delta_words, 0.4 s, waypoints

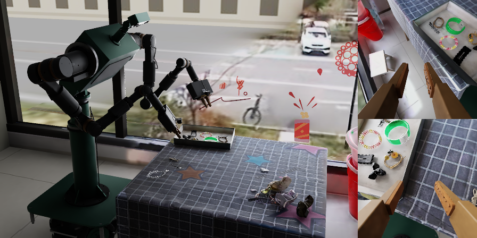R 0 751 1841, 56 83 4, 1 4 -100, 41. L 167 705 2165, 42 77 -49, -77 1 -64, 20. Camera 832, 0 34 94, 100 0 0

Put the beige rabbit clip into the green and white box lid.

R left 30 down 10 near 90 tipaway 1 cw 24 tipleft 12 close 2 L left 2 up 1 near 2 cw 1 close 1
